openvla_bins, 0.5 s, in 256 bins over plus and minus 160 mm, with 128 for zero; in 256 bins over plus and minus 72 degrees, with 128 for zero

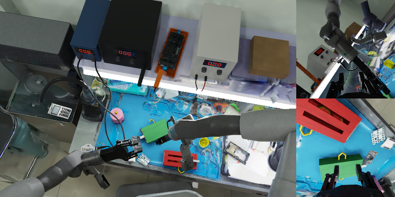R 61 173 1053, -29 30 91, -85 36 -39, 37. L -39 175 912, 94 -30 -19, 35 76 54, 33. Camera 1163, 0 -37 -93

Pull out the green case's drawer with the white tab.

127 129 142 123 152 128 133 128 128 128 128 128 128 121
